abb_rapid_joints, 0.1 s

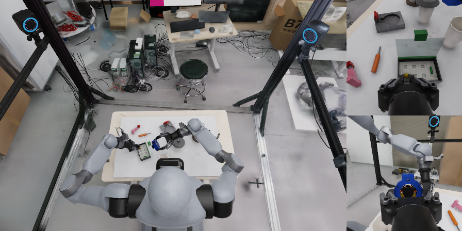R joints -19 67 -22 71 28 0 -80, 411 106 195, -34 90 -28, 93 36 1, 76. L joints 39 -33 10 -84 -16 19 52, 468 247 25, 20 -53 -83, -93 -36 0, 13. Camera -157 -11 1459, 54 0 -84, -1 -100 0
T_ROB_R: MoveAbsJ [-18.9,67.1,-22.1,70.6,28.4,-0.2,-80.4], vmax, fine, tool0;
T_ROB_R: g_MoveTo 76.0;
T_ROB_L: MoveAbsJ [38.5,-33.0,10.5,-83.8,-15.6,19.4,52.3], vmax, fine, tool0;
T_ROB_L: g_MoveTo 13.2;

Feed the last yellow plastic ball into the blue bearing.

T_ROB_R: g_MoveTo 35.3;
T_ROB_L: MoveAbsJ [39.0,-29.9,8.6,-88.1,-18.3,21.2,52.9], vmax, fine, tool0;
T_ROB_L: g_MoveTo 0.0;
